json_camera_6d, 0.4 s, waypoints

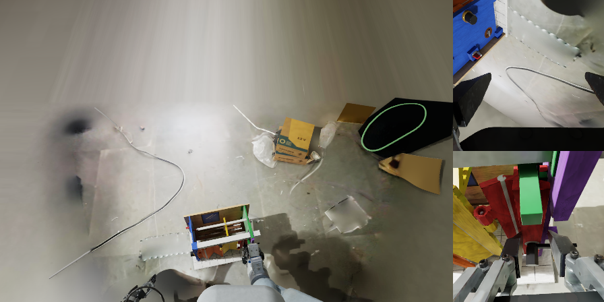R 97 409 1397, -12 -32 94, 98 -17 7, 30. L -322 520 1268, 17 -23 96, -79 55 28, 101. Camera 1564, -2 -50 -87
{"right": {"position": [0.097, 0.409, 1.397], "rotation": [-0.136, -0.931, -0.339, 0.983, -0.168, 0.067], "gripper": 0.030}, "left": {"position": [-0.322, 0.520, 1.268], "rotation": [0.591, 0.802, 0.089, -0.789, 0.550, 0.275], "gripper": 0.101}}

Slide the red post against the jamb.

{"right": {"position": [0.102, 0.417, 1.379], "rotation": [-0.136, -0.930, -0.340, 0.984, -0.168, 0.067], "gripper": 0.070}, "left": {"position": [-0.322, 0.520, 1.268], "rotation": [0.591, 0.802, 0.088, -0.788, 0.551, 0.274], "gripper": 0.101}}
